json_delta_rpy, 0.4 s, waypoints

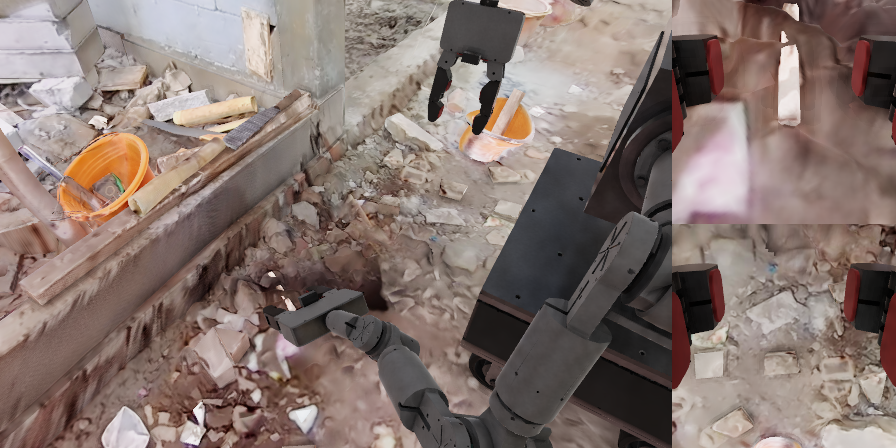R 438 -273 373, -1 24 -97, 100 7 0, 106. L 612 258 32, 65 -33 -69, -48 -88 -3, 106. Camera 135 823 1058, 37 -61 -70, -84 -54 2

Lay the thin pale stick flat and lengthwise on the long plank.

{"right": {"position": {"x": -0.9, "y": -3.0, "z": -0.9}, "rotation": {"roll": 0.1, "pitch": 0.1, "yaw": -0.1}}, "left": {"position": {"x": 1.0, "y": -0.2, "z": -3.8}, "rotation": {"roll": -0.1, "pitch": 0.0, "yaw": 0.0}}}
